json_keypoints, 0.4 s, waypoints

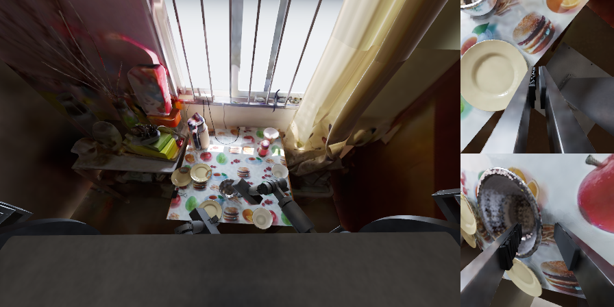R 437 -46 44, 28 40 -87, -51 -71 -49, 40. L 256 72 78, 26 -34 -90, -80 -60 0, 4. Base. Camera 62 2 976, 59 -1 -81, -1 -100 0
{"right": {"points": [403.1, -93.7, 148.7, 451.9, -24.5, 58.5, 421.2, -67.2, 29.2]}, "left": {"points": [225.0, 112.9, 186.6, 245.8, 64.4, 78.1, 265.4, 78.9, 78.1]}, "base": [0.0, 0.0, 0.000]}

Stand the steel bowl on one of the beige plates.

{"right": {"points": [406.4, -91.8, 137.7, 455.1, -22.7, 47.4, 424.7, -65.2, 18.3]}, "left": {"points": [225.4, 112.9, 186.6, 246.0, 64.4, 78.0, 265.8, 79.1, 78.0]}}
